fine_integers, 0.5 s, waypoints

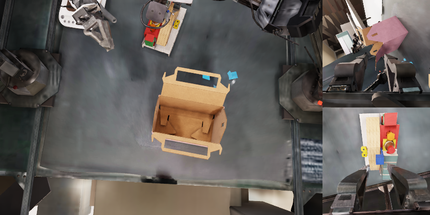R 215 22 147, 0 -1 -100, 31 95 -1, 32. L 49 174 214, -71 -64 -31, 45 -5 -89, 31. Camera -259 20 928, 20 0 -98, 6 -100 1
21467,2246,14711,4879,30983,-132,3234,4937,17392,21405,-13040,-19394,16392,3080

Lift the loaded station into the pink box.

21594,2820,12295,4865,30971,189,3172,4906,17379,21447,-12997,-19354,16423,3140
